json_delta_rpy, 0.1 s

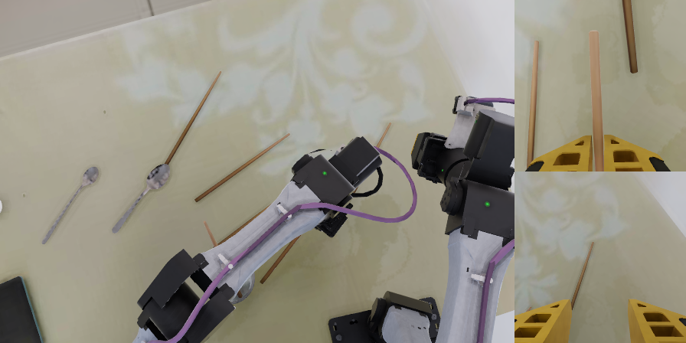R 260 -343 214, 58 -16 -80, -39 -91 -10, 36. L 221 -148 84, 4 -8 -100, -77 -63 2, 3. Camera 51 -4 1060, 26 -5 -96, -20 -98 0

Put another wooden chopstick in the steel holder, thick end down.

{"right": {"position": {"x": 2.7, "y": 6.6, "z": -4.3}, "rotation": {"roll": 1.7, "pitch": 1.4, "yaw": -1.3}}, "left": {"position": {"x": -1.5, "y": 1.2, "z": 12.1}, "rotation": {"roll": -2.1, "pitch": -1.4, "yaw": 1.2}, "grip": 0.00}}
